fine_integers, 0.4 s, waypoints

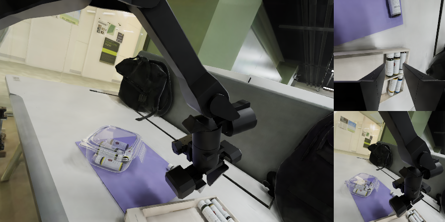R 514 -217 86, 48 -12 -87, 85 -20 49, 30. Camera 129 -321 318, 77 60 -23, 64 -69 34
51446,-21716,8598,21212,16752,4310,3002

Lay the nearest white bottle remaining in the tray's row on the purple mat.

49950,-24549,8684,21553,15831,4346,3208
